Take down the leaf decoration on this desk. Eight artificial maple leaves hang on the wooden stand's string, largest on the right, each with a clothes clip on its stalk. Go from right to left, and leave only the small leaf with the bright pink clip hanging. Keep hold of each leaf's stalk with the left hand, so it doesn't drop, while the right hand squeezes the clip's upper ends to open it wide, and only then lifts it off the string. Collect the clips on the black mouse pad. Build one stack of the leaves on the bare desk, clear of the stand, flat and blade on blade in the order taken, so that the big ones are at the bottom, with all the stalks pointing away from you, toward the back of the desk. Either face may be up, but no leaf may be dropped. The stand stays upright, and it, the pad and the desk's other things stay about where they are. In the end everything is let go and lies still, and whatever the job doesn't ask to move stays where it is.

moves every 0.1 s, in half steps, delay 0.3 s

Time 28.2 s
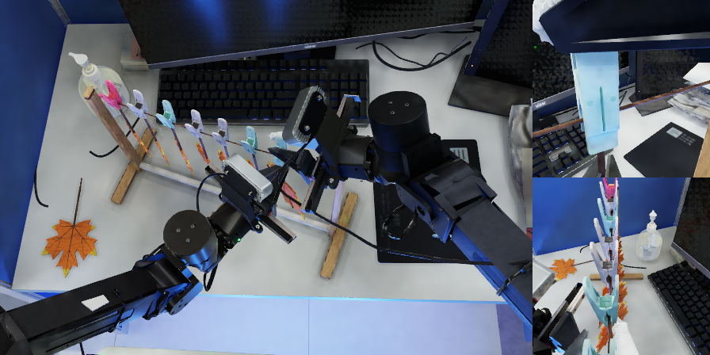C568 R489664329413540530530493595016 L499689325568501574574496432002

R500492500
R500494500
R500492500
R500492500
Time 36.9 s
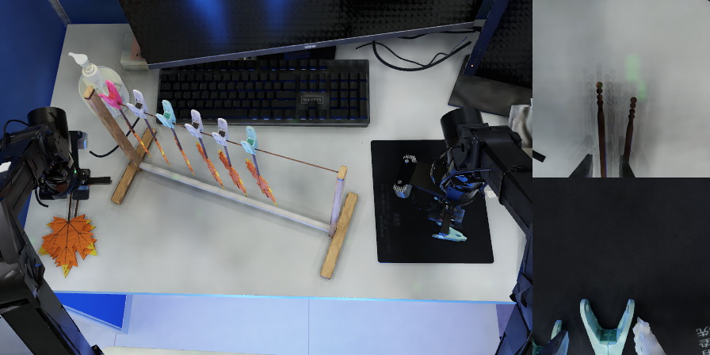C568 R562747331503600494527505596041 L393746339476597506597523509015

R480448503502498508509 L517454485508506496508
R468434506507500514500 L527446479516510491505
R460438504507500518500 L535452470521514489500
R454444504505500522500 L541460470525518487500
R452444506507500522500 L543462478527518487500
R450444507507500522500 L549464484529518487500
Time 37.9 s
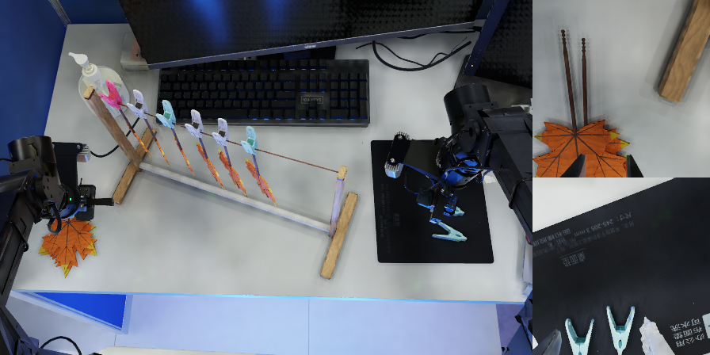C568 R549724334482598503526502597049 L406729328492594534600509499024

R448444509507500524500 L564466503529518487500
R446444509507500524500 L566466507529518487500
R446442511509500524500 L565466509529516485500
R448442511509502524500 L565464509529516485500
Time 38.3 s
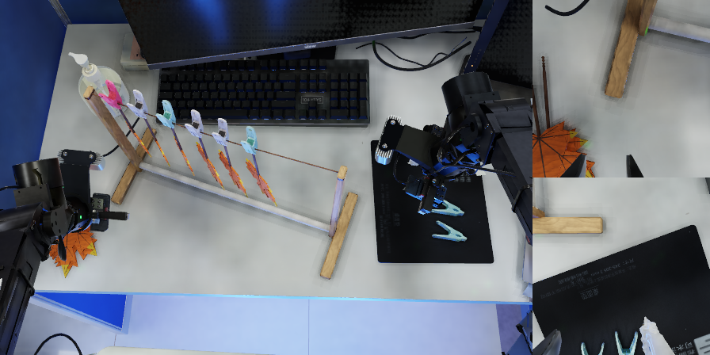C568 R540713336468594508526501597049 L418723325504587550599502489024

R448442511507502524500 L565464509529516485500
R449440513507500524500 L567462511529516485500
R449438513509500524500 L567462511529516485500
R453438512507500526500 L567460509529516485500
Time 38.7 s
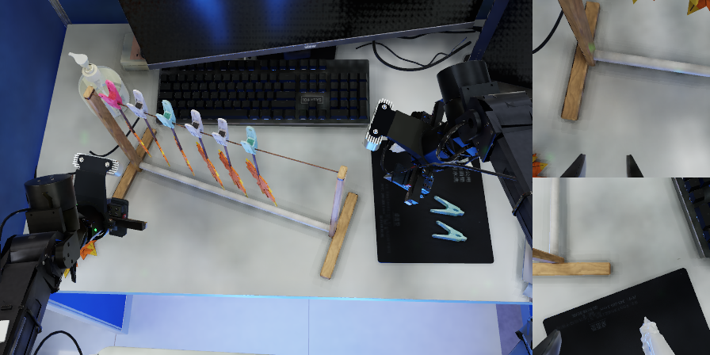C568 R531701337455589513526499596049 L429717324517576563598496479024

R453436514509500526500 L567460509531516486500
R453434516509500526500 L564458507531516486500
R453434514509500524500 L564456507531516484500
R452434510509500526500 L562456507531516484500
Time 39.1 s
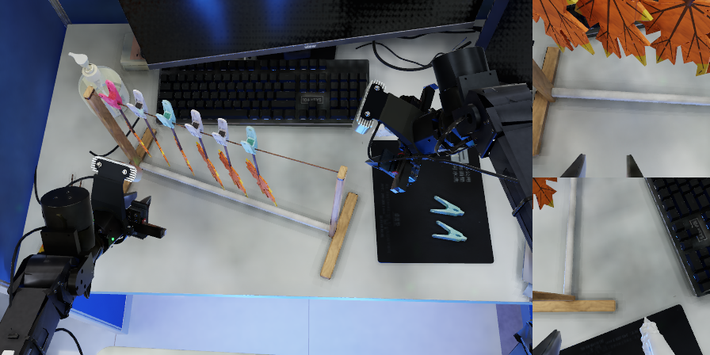C568 R523689339443581517527498596049 L442711324530562572594492467024

R450438507509500526500 L564456505531516484500
R444440499511500525500 L564454503531514484500
R440440493511500525500 L562452503531512484500
R435452485511500525500 L560450503531512484500
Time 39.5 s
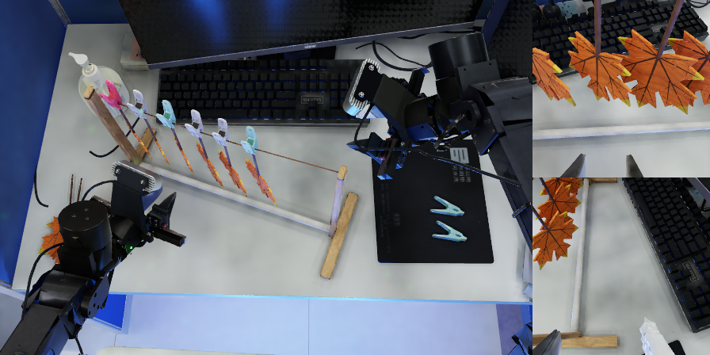C568 R515678341433571521527497596049 L453706323544546577589490456024

R435462483509500526500 L560450501531514484500
R435466481509500526500 L560450497533514484500
R439468481511502523500 L556452495531512486500
R455476488509502518500 L538460500523508489500
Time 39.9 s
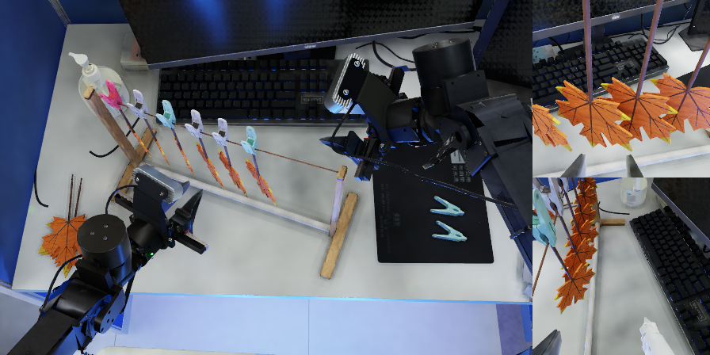C568 R504669337424560525527495596049 L465699322555528579583490445024

R466480494509502516500 L528466501520506491500
R470486496507504512500 L526474499516504493500
R470486494507502512500 L524476499516504493500
R474484497506504510500 L518478499514504493500
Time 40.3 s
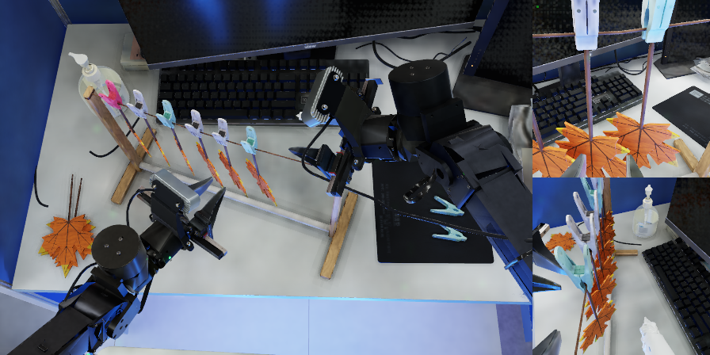C568 R496665333418550526527495596049 L473695321561515578579492439024

R480488501506504510500 L514480499512502495500
R482488501506502508500 L514480499510502496500
R484488501506502508500 L512484501510502497500
R484488499506502508500 L512484501510502497500
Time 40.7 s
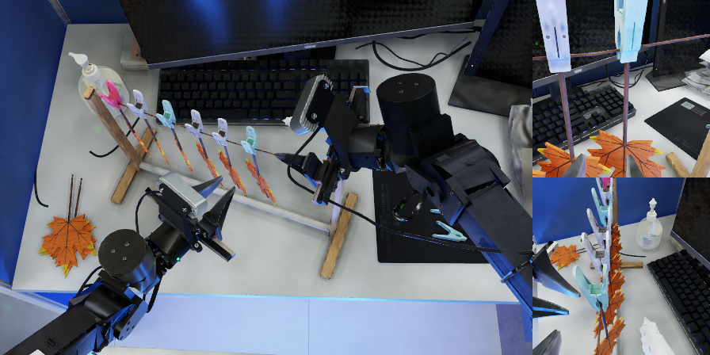C568 R491664330415545527528495596049 L477692320565507576576494436024

R484488499506502508500 L514484499510502496500
R486488503506502506500 L510486499510502496500
R492490504504504504500 L504488502508500498500
R496492506 L502488502
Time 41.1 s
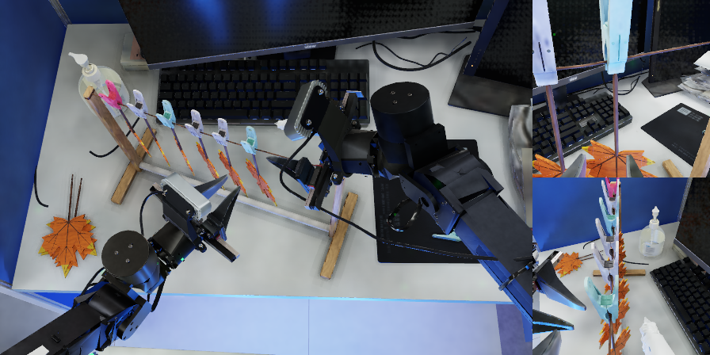C568 R489663329413542528528495596049 L479691319566504575575495434024

R496492506 L502490502
R496492506 L502490502
R496492506 L502490502
R498494504 L502492502
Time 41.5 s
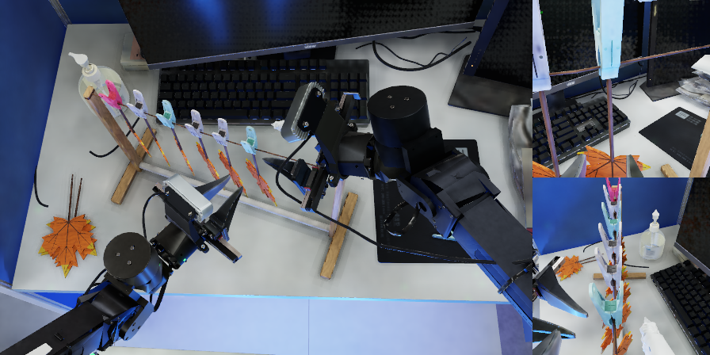C568 R488663329413541529529494596049 L479691319566503575575495434024

R498496502 L502494502
L502496500
hold
hold
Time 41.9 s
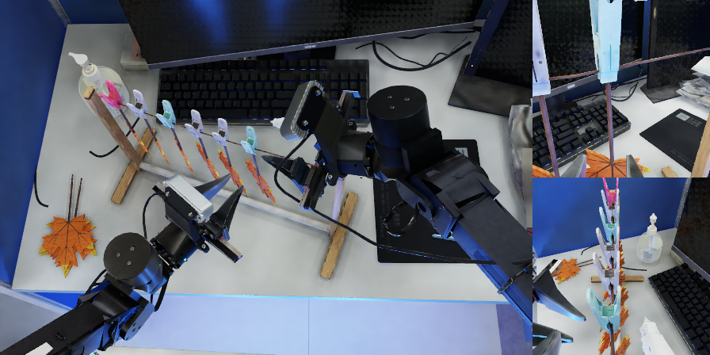C568 R488662329413540530530493595049 L480690319566501575575496434024

hold
R482506507500500500492 L515498519
R463514514500500500492 L532500536
R455518518 L536500542
R459516520 L534498540
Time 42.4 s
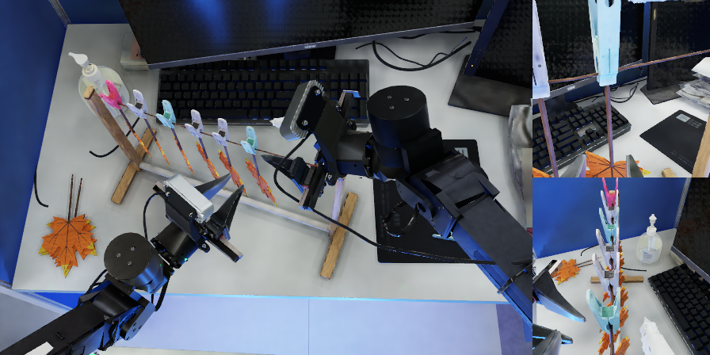C568 R487662329413540530530493595046 L481689321566501575575496434024

R477506513 L521496525
R486502509 L513498513
R486502509 L511498513
R488502507502500500492 L508502508500500500476
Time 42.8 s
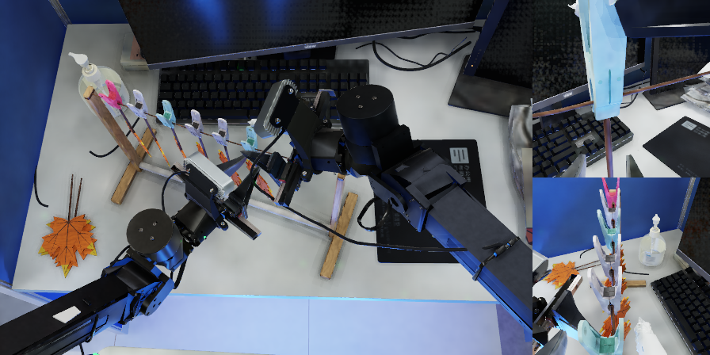C568 R480666332413540530530494595042 L487690328566501575575496434024

R496502502500500500492 L502502502500500500476
R500498502500500500495 L500500500500500500490
hold
hold
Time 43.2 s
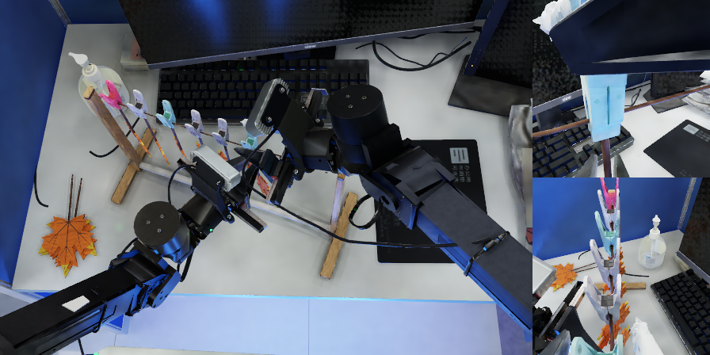C568 R478666333413540530530493595035 L489690330566501575575496434002

hold
R500502500500500500466
R500502500500500500466
R500502500500500500481
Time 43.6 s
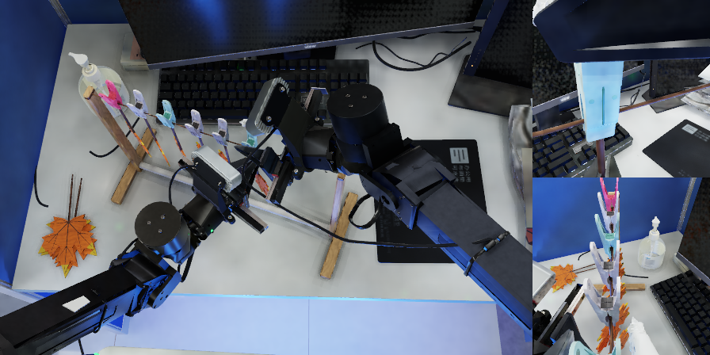C568 R478666333413540530530493595034 L489690330566501575575496434002

R500502500500498500485
R500502500500498500485
R500500498500498500485
R500486498
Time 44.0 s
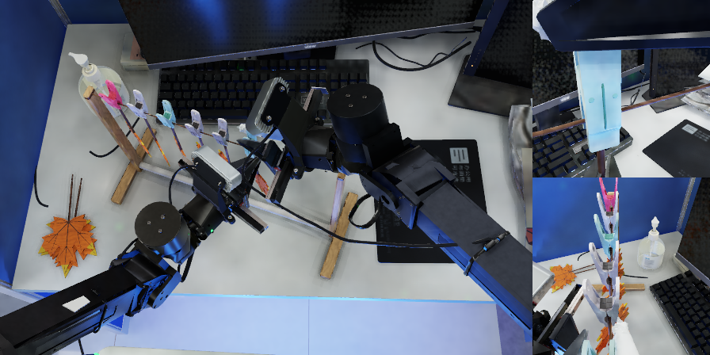C568 R478666333413540530530493595016 L489690330566501575575496434002

R500476498
R500472498
R500480498
R500486498
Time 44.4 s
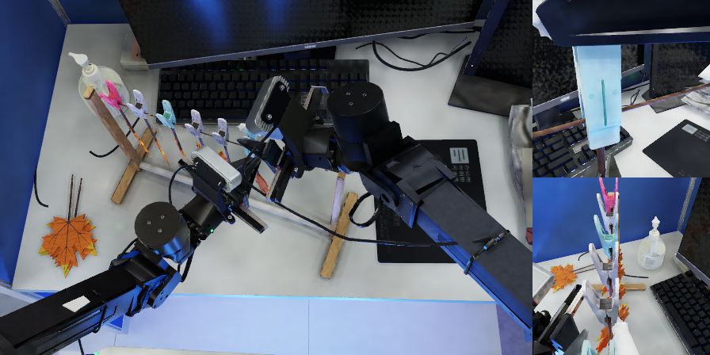C568 R478663333413539530530493595016 L489690330566501575575496434002

R500488498
R498488498
R498486498
R498490498
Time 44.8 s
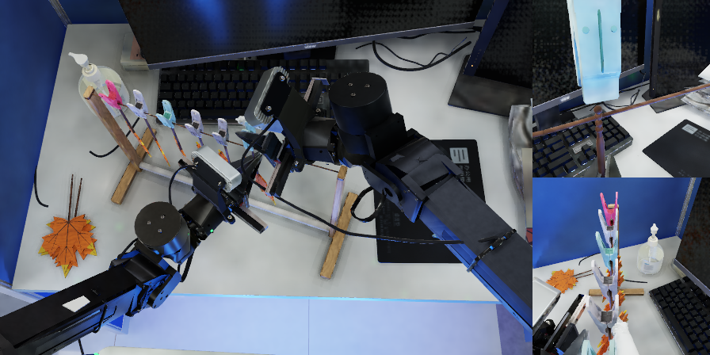C568 R478660333413540530530493595016 L489690330566501575575496434002

R500494498
hold
hold
hold
